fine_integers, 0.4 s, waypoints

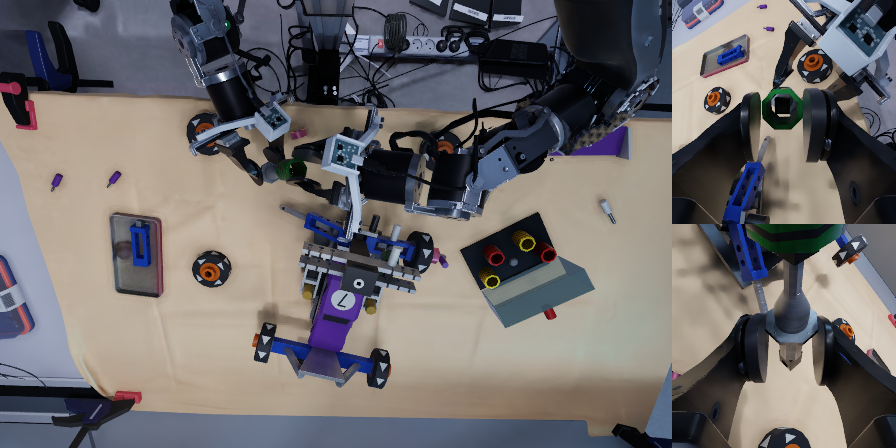R 236 -102 133, 92 27 -29, 39 -69 60, 30. L 215 -45 213, -3 -93 -38, -91 18 -37, 27. Camera 120 12 679, 34 -2 -94, -2 100 -2
23624,-10193,13335,20797,10886,17084,2961,21479,-4523,21337,11740,-18463,12158,2737

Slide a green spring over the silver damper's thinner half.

23634,-10166,13369,20797,10886,17084,0,21830,-5098,20459,11599,-18448,12167,0
